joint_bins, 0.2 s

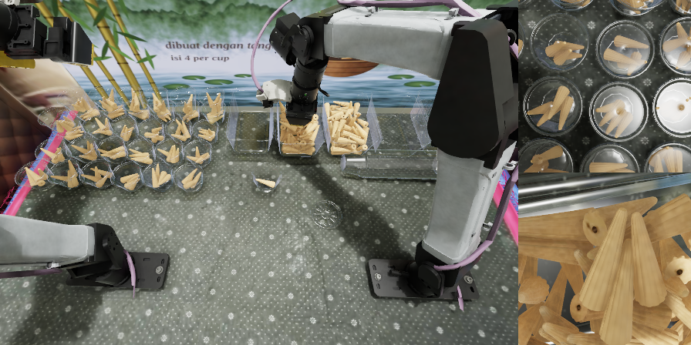R joints 35 117 98 -60 5 -50, 365 -71 102, 20 3 -98, 97 -10 20, 24. L joints 14 77 98 -83 7 11, 275 357 314, 47 -1 -88, 2 -100 2, 94. Camera -81 4 552, 52 3 -85, 3 -100 -2

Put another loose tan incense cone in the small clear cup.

128 129 128 128 129 128 64 128 128 128 128 128 128 255
